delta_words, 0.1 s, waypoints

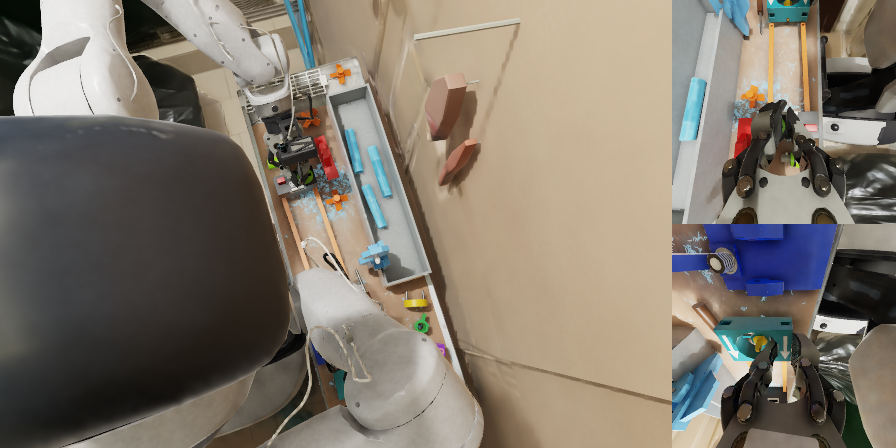R -33 1022 22, -1 100 -1, -94 -1 -33, 19. L -78 986 278, 27 60 -75, -94 1 -33, 0. Camera 1056, 0 98 19, 100 0 0

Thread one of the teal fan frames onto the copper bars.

R right 2 down 5 near 1 tipaway 0 close 19 L left 3 down 3 away 1 tipleft 1
